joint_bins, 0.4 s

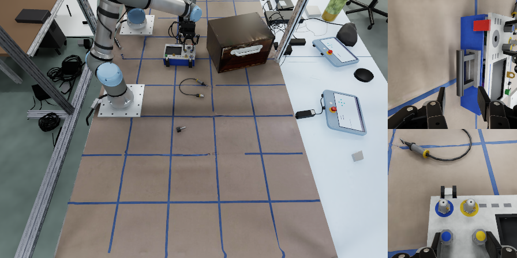R joints 129 -59 90 -97 -114 139, 403 -7 83, -5 -54 -84, -100 8 1, 56. L joints -73 -88 -139 -63 50 29, 353 165 98, -5 -71 -71, -5 -71 71, 43. Camera 436 -1136 1006, 0 49 -87, 100 -1 0

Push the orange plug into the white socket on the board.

130 132 124 134 125 132 47 128 128 128 128 128 128 121
